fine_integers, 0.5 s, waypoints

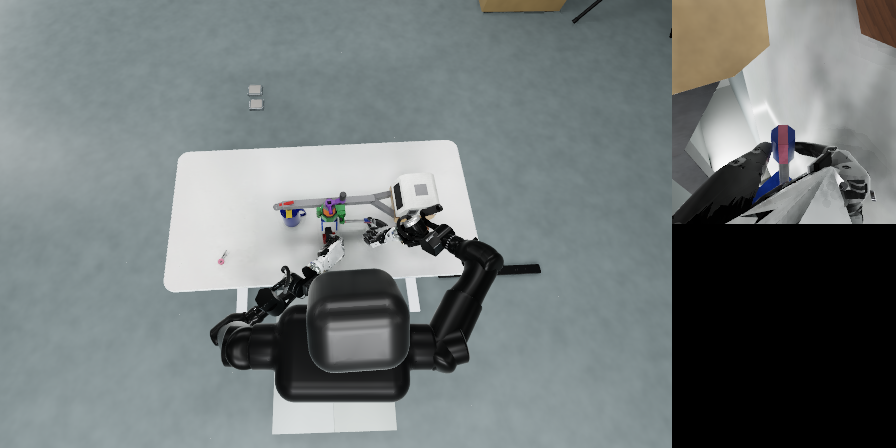R 448 -114 44, 78 49 -39, -45 1 -89, 19, tips -17 121 198, -18 160 214, -29 117 165, -49 121 160, -70 124 156. L 346 30 57, 60 9 -80, 19 -98 3, 23, tips 19 108 206, 21 162 209, 30 114 158, 51 119 153, 72 125 149. Camera 2 26 1207, 35 -1 -94, 0 -100 1
44776,-11378,4398,-16214,11795,-4880,1932,-1735,12148,19793,-1778,16045,21413,-2867,11716,16484,-4942,12113,15992,-6983,12407,15552,34569,3023,5732,-29319,-3003,-9917,2342,1936,10759,20611,2142,16215,20915,3016,11427,15758,5095,11927,15303,7168,12456,14882

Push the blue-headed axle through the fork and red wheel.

44760,-11382,4386,-16240,11782,-4896,0,-1733,12096,19813,-1776,16084,21416,-2867,11716,16484,-4942,12113,15991,-6983,12407,15551,35812,2869,5784,-29142,-2925,-10594,0,1925,10737,20615,2144,16191,20913,3008,11428,15737,5095,11927,15302,7168,12456,14882
